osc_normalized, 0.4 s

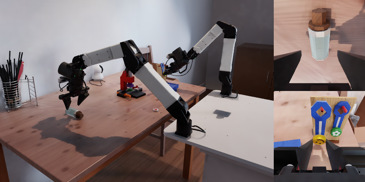R 402 -272 86, 77 -11 -63, -13 -99 1, 29. L 523 430 55, 33 -2 -94, 4 100 -1, 65. Camera -343 1109 502, 55 -77 -33, -81 -58 1

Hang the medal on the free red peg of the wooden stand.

[0.054, -0.009, -0.013, 0.000, 0.000, 0.000, 1.00, 0.000, 0.000, 0.000, 0.000, 0.000, 0.000, -0.51]
